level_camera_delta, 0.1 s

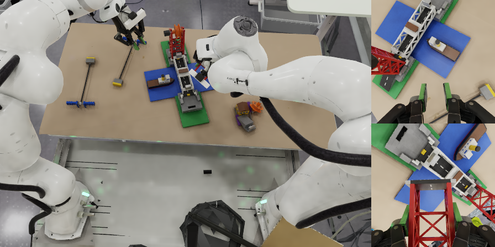R 92 895 674, -24 93 27, -79 -35 51, 57. L -163 890 788, 42 88 -23, -65 12 -75, 27. Camera 1051, 2 90 44, 100 -2 0

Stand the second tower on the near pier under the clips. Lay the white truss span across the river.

R496499481509493495460 L477505517495493494501
